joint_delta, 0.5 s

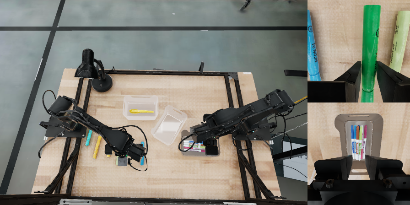R joints 20 87 77 -80 0 23, -92 -217 167, 0 0 -100, -100 4 0, 24. L joints -24 105 70 -56 0 64, -136 166 49, 1 1 -100, -2 100 1, 16. Camera -321 27 1023, 43 0 -90, 2 -100 1

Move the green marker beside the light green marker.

R500500500500500500501 L501504476529500507484
